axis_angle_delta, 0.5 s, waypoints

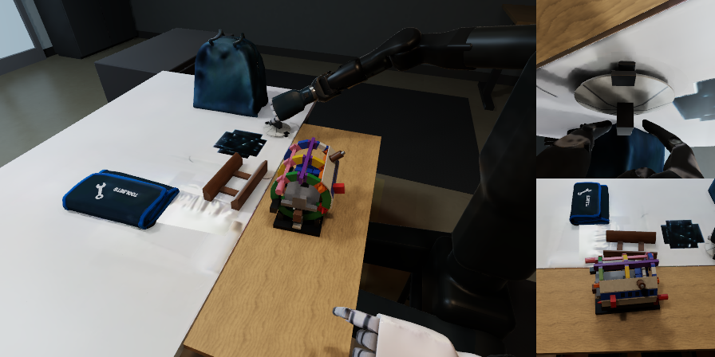R 638 -299 32, 63 -33 -71, 46 89 0, 30, tips 9 89 177, 9 140 189, -6 89 119, -24 94 123, -44 99 121. L 297 366 147, 79 -36 -49, 60 39 69, 20, tips -13 104 175, -12 148 178, 3 103 116, 23 104 115, 41 111 118. Camera 312 608 570, 28 -72 -63, -93 -36 0

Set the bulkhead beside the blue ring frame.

right position: -0.2 0.2 2.4; rotation: 0.46 0.70 0.54 0.4; gripper: 0.0; thumb: 0.0 0.5 -0.1; index: 0.0 -1.1 -0.3; ring: 0.0 0.0 0.0
left position: 0.0 0.0 0.0; gripper: 2.4; thumb: 0.0 0.0 0.0; index: 0.0 0.0 0.0
